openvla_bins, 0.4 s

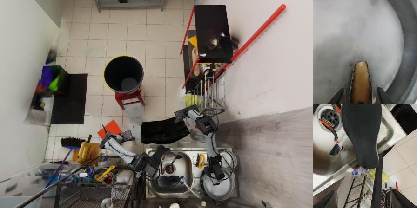R -48 387 1080, 21 25 95, -75 -58 32, 49. L 418 541 1197, 16 75 64, -97 22 -3, 29. Camera 1382, 0 -22 -98

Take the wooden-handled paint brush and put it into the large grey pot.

128 128 128 128 128 128 129 128 128 128 127 128 128 110
